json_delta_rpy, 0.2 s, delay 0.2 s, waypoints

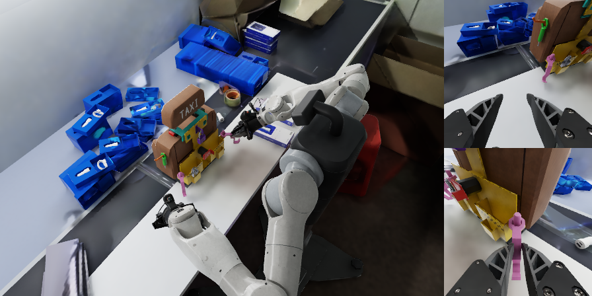R 412 -174 83, 63 46 -62, 61 -80 2, 14. L 369 325 165, 64 -30 -71, -42 -91 0, 41. Camera -124 705 1227, 36 -53 -77, -83 -56 0

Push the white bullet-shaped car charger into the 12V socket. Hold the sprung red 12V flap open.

{"right": {"position": {"x": 0.4, "y": -0.5, "z": -0.5}, "rotation": {"roll": 0.1, "pitch": 0.2, "yaw": -0.2}, "grip": 0.48}, "left": {"position": {"x": 0.2, "y": -36.1, "z": -10.0}, "rotation": {"roll": -1.0, "pitch": -5.1, "yaw": 1.5}, "grip": 0.24}}
